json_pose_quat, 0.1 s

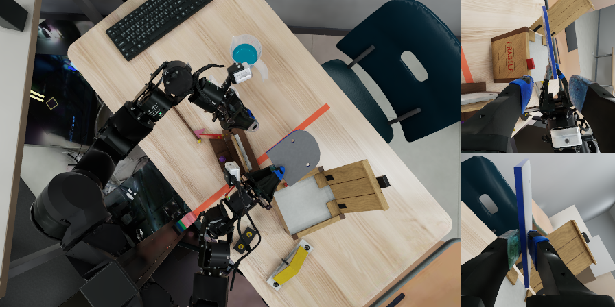R 356 -38 248, 100 4 5, -2 -52 86, 5. L 364 79 308, 38 -82 -43, -20 -53 82, 34. Camera 251 21 1074, 4 5 -100, 78 -62 0
{"right": {"position": [0.356, -0.038, 0.248], "rotation": [0.342, 0.593, 0.353, 0.637], "gripper": 0.005}, "left": {"position": [0.364, 0.079, 0.308], "rotation": [0.484, 0.847, 0.005, 0.219], "gripper": 0.034}}

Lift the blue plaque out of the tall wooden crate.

{"right": {"rotation": [0.342, 0.593, 0.355, 0.636], "gripper": 0.000}, "left": {"position": [0.369, 0.062, 0.307], "rotation": [0.486, 0.845, 0.043, 0.219]}}
